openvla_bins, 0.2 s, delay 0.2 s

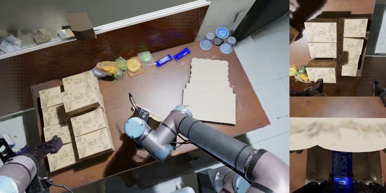R -15 154 1070, 7 14 99, 90 42 -12, 31. L -340 153 709, -15 -18 97, -95 29 -10, 87. Camera 1146, 0 -30 -95

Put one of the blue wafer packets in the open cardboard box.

128 128 131 128 128 128 89 128 128 128 128 128 128 255
